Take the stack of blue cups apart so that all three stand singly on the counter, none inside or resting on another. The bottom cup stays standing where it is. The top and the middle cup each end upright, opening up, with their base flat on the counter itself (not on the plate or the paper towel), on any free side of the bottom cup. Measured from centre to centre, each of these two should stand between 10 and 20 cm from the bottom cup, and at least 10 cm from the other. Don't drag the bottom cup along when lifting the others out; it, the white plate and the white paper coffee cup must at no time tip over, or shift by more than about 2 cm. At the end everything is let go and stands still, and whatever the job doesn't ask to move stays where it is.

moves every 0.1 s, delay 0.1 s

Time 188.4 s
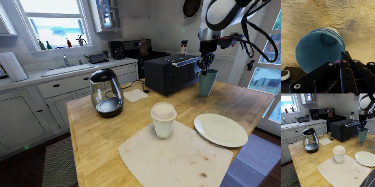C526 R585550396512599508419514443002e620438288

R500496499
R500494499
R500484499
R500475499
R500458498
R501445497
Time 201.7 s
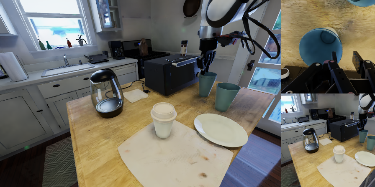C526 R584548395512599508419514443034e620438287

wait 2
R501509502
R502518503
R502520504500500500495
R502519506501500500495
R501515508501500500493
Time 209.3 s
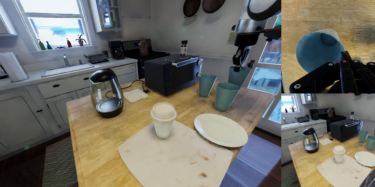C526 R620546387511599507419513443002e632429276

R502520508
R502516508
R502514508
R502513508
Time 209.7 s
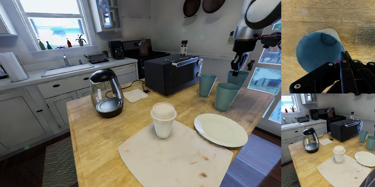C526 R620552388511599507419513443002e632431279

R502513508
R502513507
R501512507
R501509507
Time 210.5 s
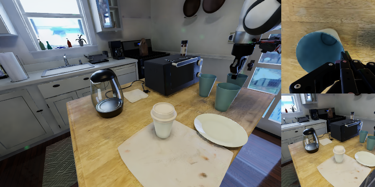C526 R620556388511599508419513442002e631432281

R501504507
R501503507
R501502506
R499500505
R498499504
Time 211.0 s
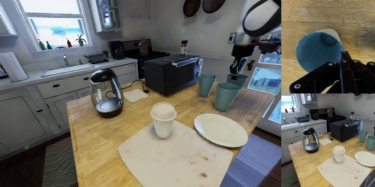C526 R621557389511599508419513443002e631432282

R498499503
hold
hold
hold
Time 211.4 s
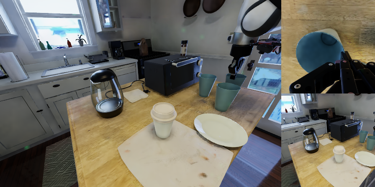C526 R620557390511599509419514443002e630433282

R501500498
R501500498
R501500498
R501500498
R501500498
R501500498
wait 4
R500499500500499499518
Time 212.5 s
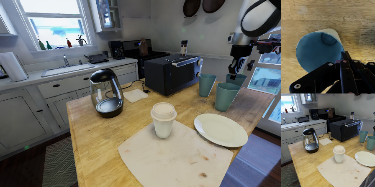C526 R620557390511599508419514443002e630433283

R500499500500499500518
R500497500500499500530
R500496499500499500520
R499486499500499500511
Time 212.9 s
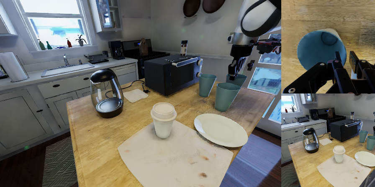C526 R620557390511599508419514443027e630433282

R498477498
R496460496500499500519
R493446494501499500519
R492438492501499500539
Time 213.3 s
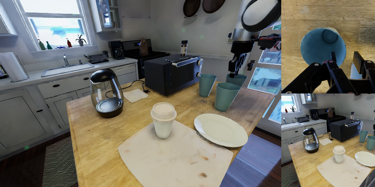C526 R620551390511599508419514443041e631431280

R492435491501499500529
R494445491500499500532
R495456492500500500522
R497475495500500499513
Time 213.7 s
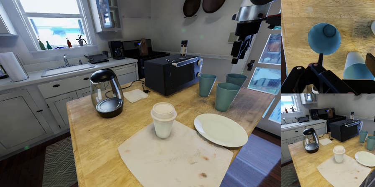C526 R618533388511599508419514443079e633428272

R497489497
R498498498
R498501498
R498501499
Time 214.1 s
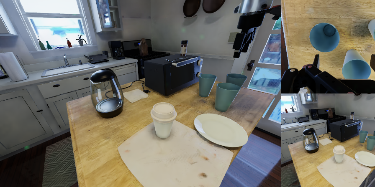C526 R618528387512599508419514443087e634427270

R498501499
R498501499
hold
hold
hold
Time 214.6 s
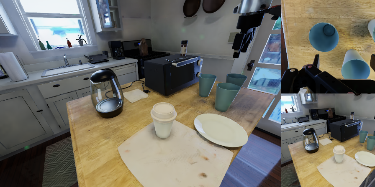C526 R617528387512599508419515443087e633427270

hold
hold
hold
hold
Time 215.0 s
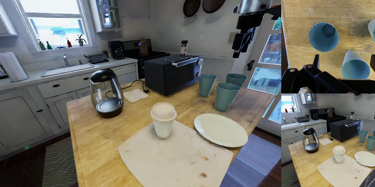C526 R617528387512599508419515443087e633427270

hold
hold
hold
hold
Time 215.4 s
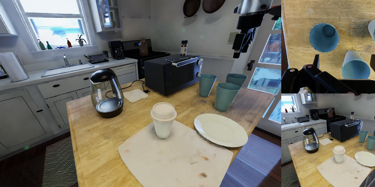C526 R617529387512599508419515443087e634427270

hold
hold
hold
hold
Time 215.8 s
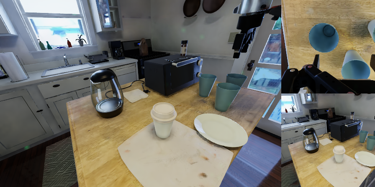C526 R617529387512599508419515443087e634427270

done
